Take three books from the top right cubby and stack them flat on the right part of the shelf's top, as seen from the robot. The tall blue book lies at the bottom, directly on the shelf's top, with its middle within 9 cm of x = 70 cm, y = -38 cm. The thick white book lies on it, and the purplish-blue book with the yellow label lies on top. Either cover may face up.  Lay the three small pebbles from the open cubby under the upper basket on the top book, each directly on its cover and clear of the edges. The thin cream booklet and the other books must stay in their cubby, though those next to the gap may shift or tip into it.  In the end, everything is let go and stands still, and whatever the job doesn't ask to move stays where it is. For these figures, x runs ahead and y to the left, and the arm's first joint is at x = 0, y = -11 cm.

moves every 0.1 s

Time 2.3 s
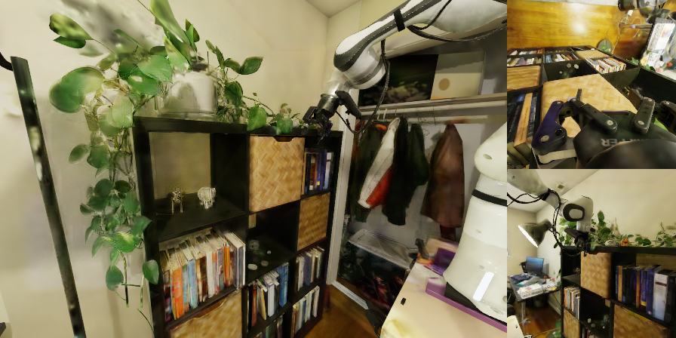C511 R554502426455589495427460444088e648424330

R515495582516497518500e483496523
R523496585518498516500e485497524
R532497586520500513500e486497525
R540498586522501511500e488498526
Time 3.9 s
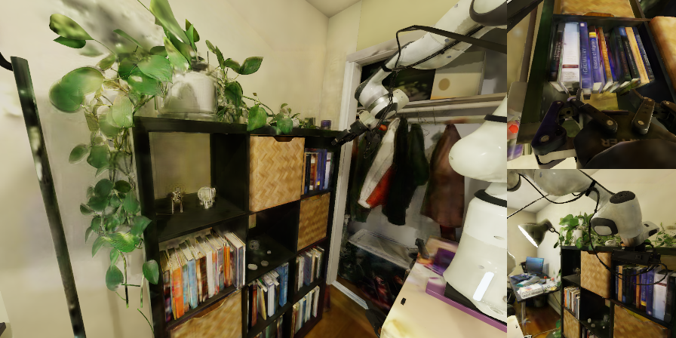C511 R615508498449565556423495436088e642424353

R525501514506503496500e501501507
R514499510504502497500e500501505
R507498507503501498500
R505497505503501499500
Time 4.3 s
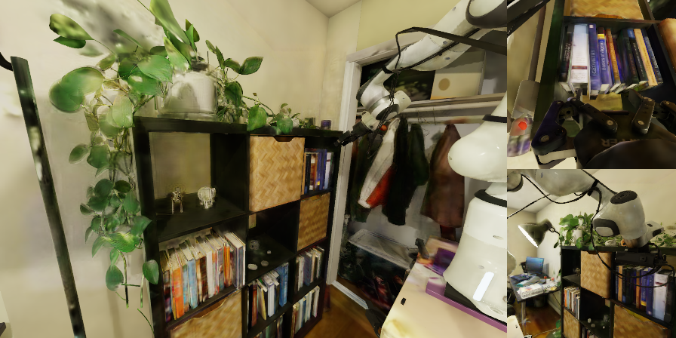C511 R619508500451565558422498438088e642424355

R504497505503500499500
R504497505
R504497504
R504498504
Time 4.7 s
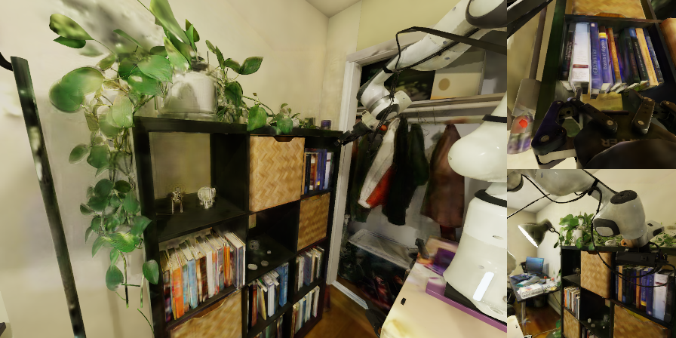C511 R620508500452564559422499437088e642424355

R502499503
hold
hold
hold
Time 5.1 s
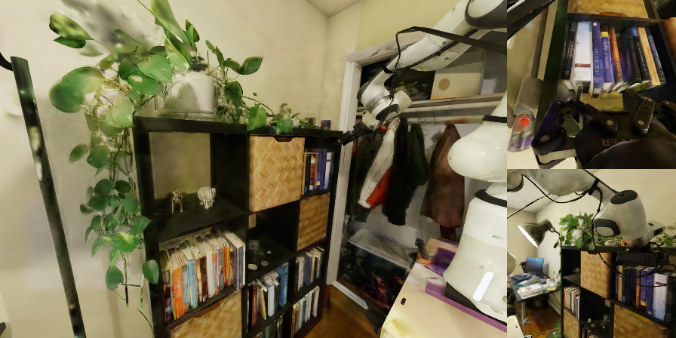C511 R620508501452564560422500437088e642424355

hold
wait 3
R493505511505501505483
R486510523511501509483
R480516533516500512470
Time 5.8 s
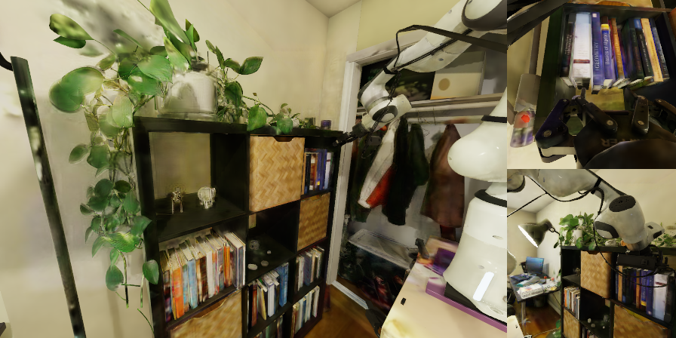C511 R618508504449556565421499439073e642424358

R477520539518500512480
R475519541513499509481
R473515542509498507487
R471509541506497504500
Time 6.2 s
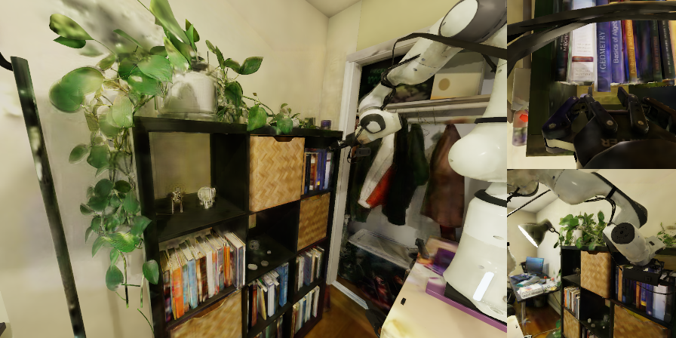C511 R612515514446544572420500440053e642427370

R469506539504497502500
R476503529503497501500
R484501518
R493499510
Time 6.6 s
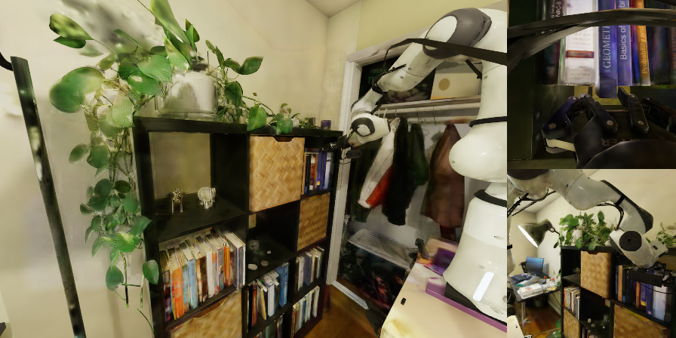C511 R606517522443541571422500438053e641431378

R496497505501500500460
R497496502501500500460
R497496501500500500460
R498498500500499500461
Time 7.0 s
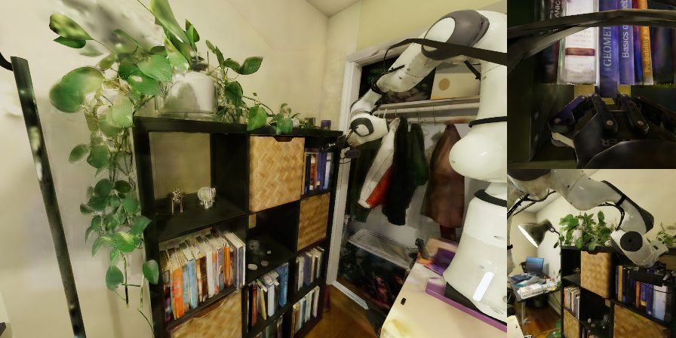C511 R605517522443540572421500438029e641431379

R499499499500500500471
R499499499500500500471
R499499499500500500471
hold
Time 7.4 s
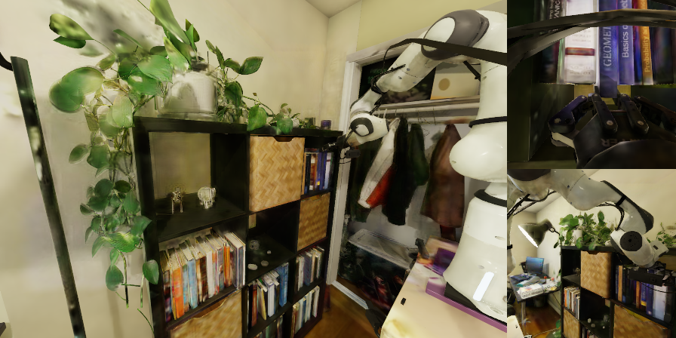C511 R605516522443541572422500438029e641431379

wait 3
R502495497
R504492494
R508493488
R512493484
R515493480
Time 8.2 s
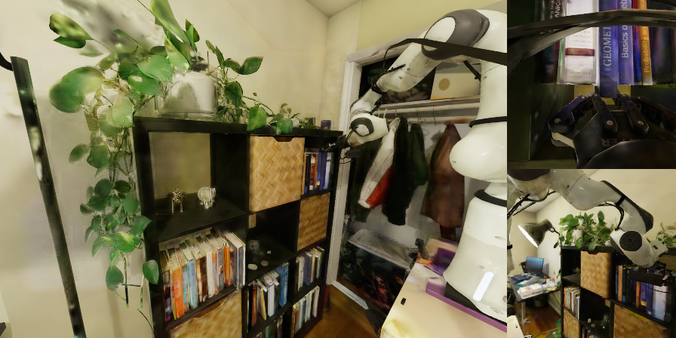C511 R606517522444541572421500438029e641431378

R514493481
R514494480
R514494480
R514494480
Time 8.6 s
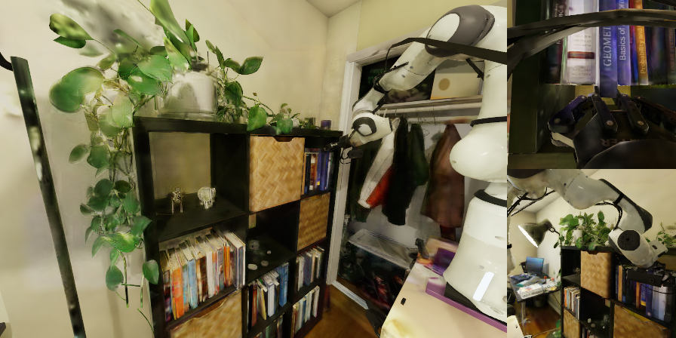C511 R608517520444541572421500439029e641430376

R514494480
R514494480
R514495480
R512494482
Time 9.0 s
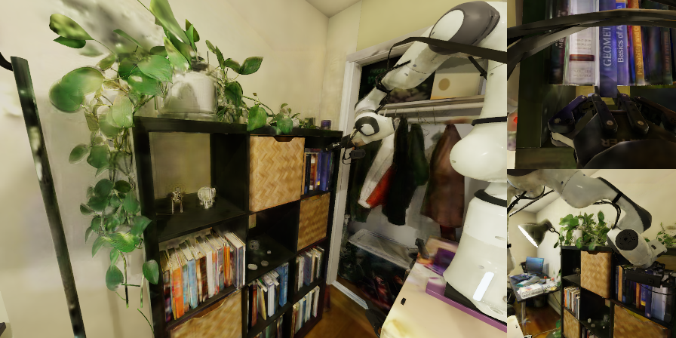C511 R609517517445542572421500439029e641429374

R510494484
R509494486
R508494488
R507494488
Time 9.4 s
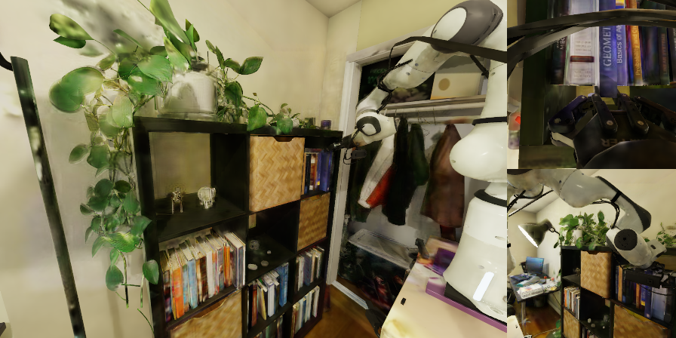C511 R611517516445542572421500439029e641429373

R506494490
R504494492
R501495496
R498495500
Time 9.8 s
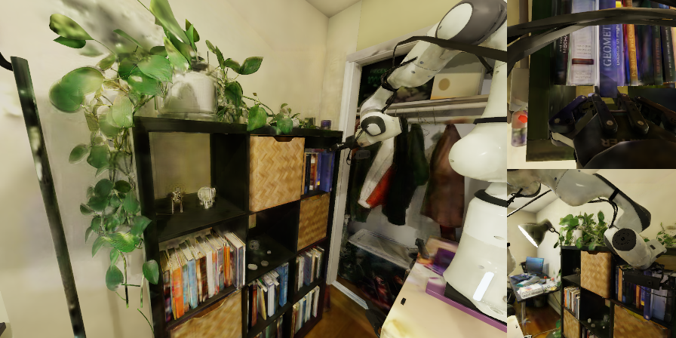C511 R613517513444541572421500438029e642428371

R496494503
R496494504
R496495504
R496495504
R496495504
R496495504
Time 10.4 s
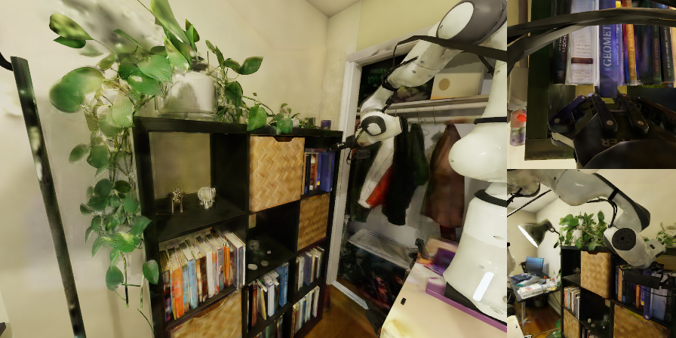C511 R612516513444541572422500438029e642427370

R497496504
R499497504
R500499503
R501500503
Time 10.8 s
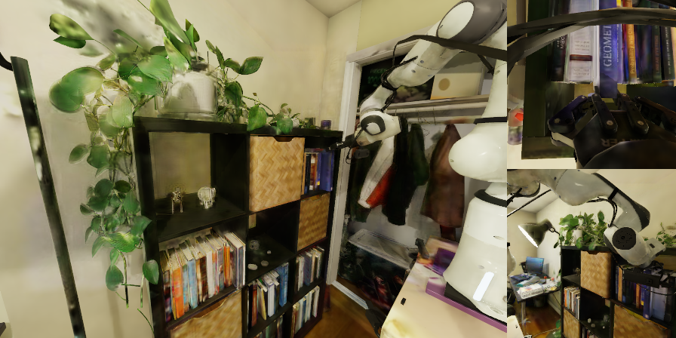C511 R611515513443541571422500438029e642427370

R502501502
R502501502
R502501502
R502501502
R501501502
R501501502
R501501502
R501501502
R501502501
R501502501
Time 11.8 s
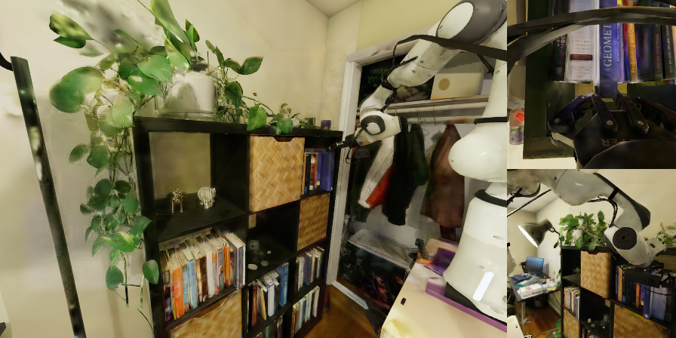C511 R612515514443540572422500438029e642428370

R501502501
R500503500500500499519
R500504499500500499519
R500504499500500499519
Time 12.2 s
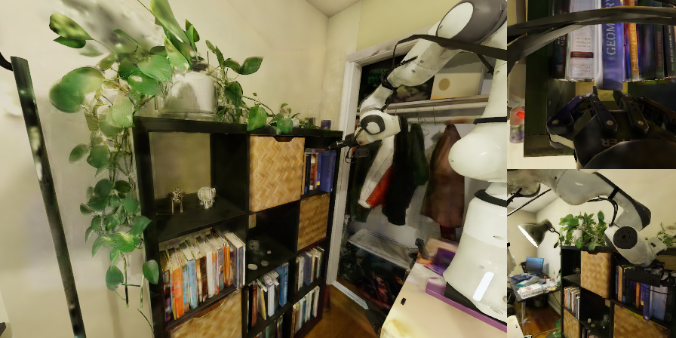C511 R612513515443539572421500438041e642428371

R500508497499500499512
R500527492499499500500
R501542490499499500500
R502554489501499500500
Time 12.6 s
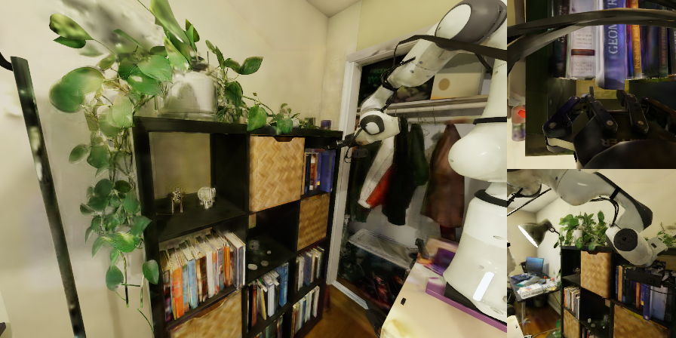C511 R612514515443537573421499439049e642428372

R503560490501499500500
R503558490502499500500
R503552490
R503545490501499499500
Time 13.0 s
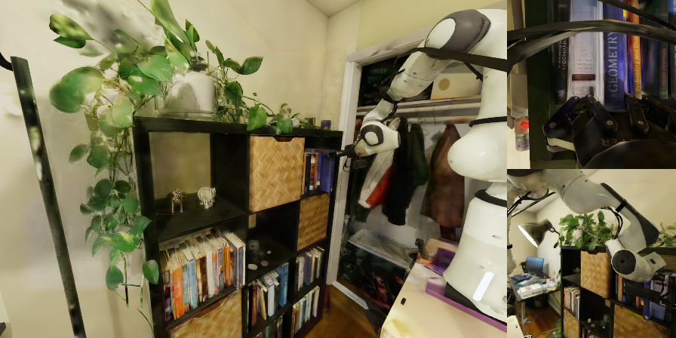C511 R612527515442533574421498439049e643431378

R502534490
R501524490
R500518490500499497500
R500515490500499497460
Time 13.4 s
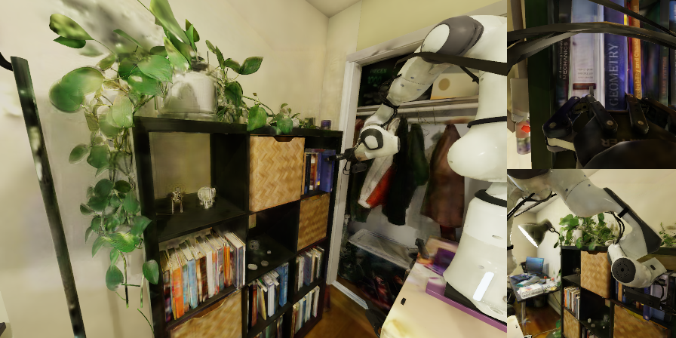C511 R613530515442532575421499439047e643432381

R500515490499499497460
R500515489499499497460
R500514490499499498465
R500513491499499498470
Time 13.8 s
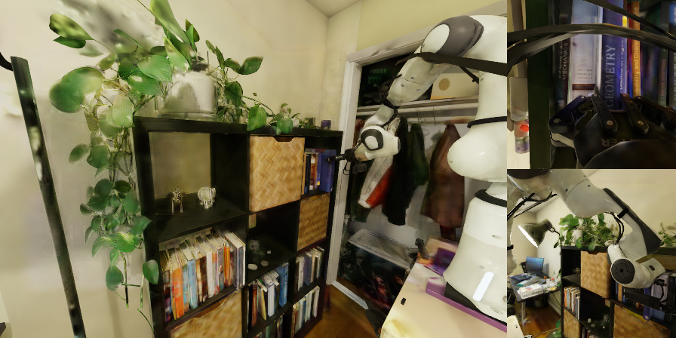C511 R613531515442532575421500438031e643432381

R501513491498499498470
R501513492497500499470
R501513492497500499490
R501513492497500499490
R501513492497500499490
R501513492497500499490
R502507491496500498490
R502501490495500497490
R503495489493500496490
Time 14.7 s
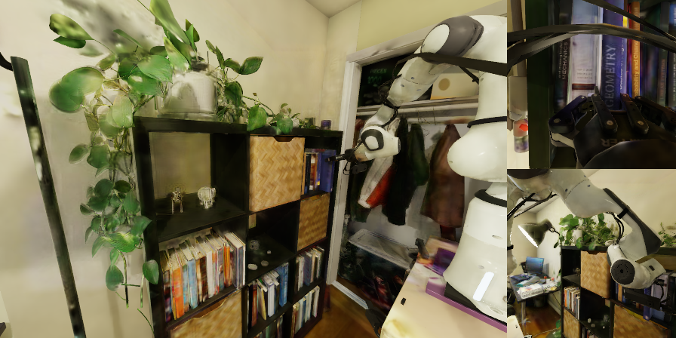C511 R612531515441532575422501438031e644432381

R504489489492500495490
R504488490493500496490
R503487492494501498490
R502487494496501499490
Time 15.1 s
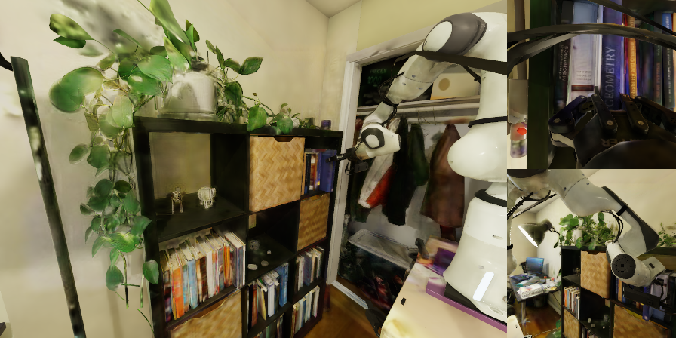C511 R613531513442537572422501437030e643431379

R501486495497501499490
R501486495
R501486495
R500486496
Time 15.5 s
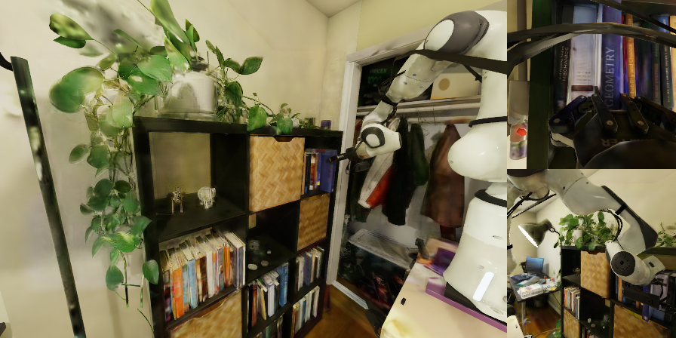C511 R614531512443540572422501437030e643431378

R499486498
R499488501
R498491502
R498495503
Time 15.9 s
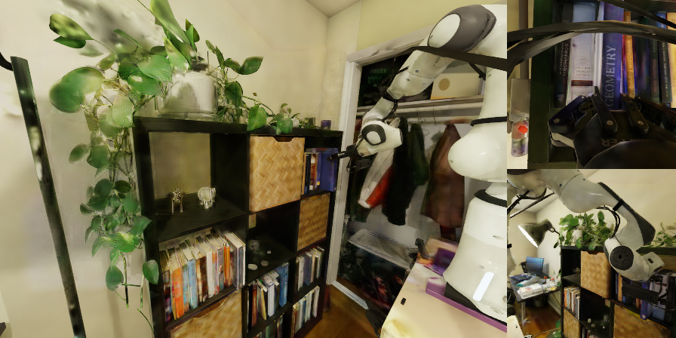C511 R614528511443540572422501438030e643430376

R498498503
R498499503
R498499503
R498499503
R498499503
R498499503
R498499503
R498499503
R499500502
R499500502
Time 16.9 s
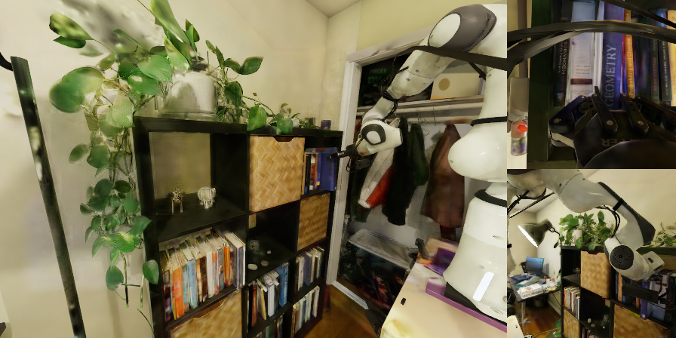C511 R613528511443540572422500438030e643430376

R500501502
R501502502
R501502502
R501502502
R504495500496501497490
R507487497492501494490
